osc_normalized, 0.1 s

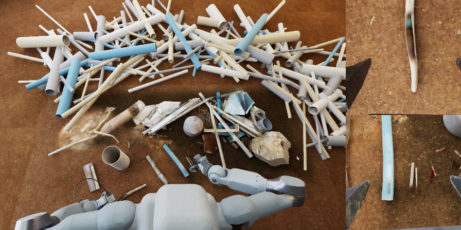R 301 -137 254, 40 30 -87, 60 -80 0, 100. L 54 437 127, 14 -23 -96, -86 -52 0, 100. Camera 77 30 1567, 41 -1 -91, -1 -100 1

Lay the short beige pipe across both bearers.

[0.001, -0.020, 0.017, 0.000, 0.000, 0.000, -1.00, 0.000, 0.000, 0.000, 0.000, 0.000, 0.000, -1.00]
